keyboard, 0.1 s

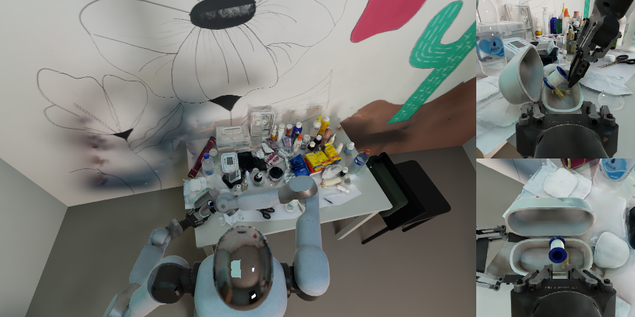R -116 1365 524, -25 92 29, 75 0 66, 21. L -161 1386 507, 69 37 62, 67 0 -74, 61. Camera 1410, 1 85 53, 100 -1 0

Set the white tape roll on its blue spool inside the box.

R> d1 r5 i2 e1 j3 z23 L> x15
